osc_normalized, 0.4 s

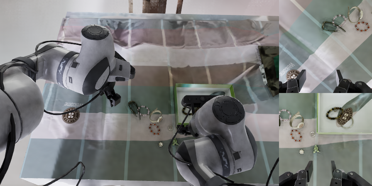R 329 -195 194, 18 -1 -98, 2 -100 1, 40. L 450 127 218, -3 3 -100, -72 -69 0, 63. Camera 69 -7 964, 48 1 -88, 3 -100 0

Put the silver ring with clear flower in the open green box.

[-0.018, 0.238, -0.279, -0.010, 0.110, -0.005, 0.10, -0.050, 0.358, 0.063, 0.001, 0.001, 0.096, -0.41]
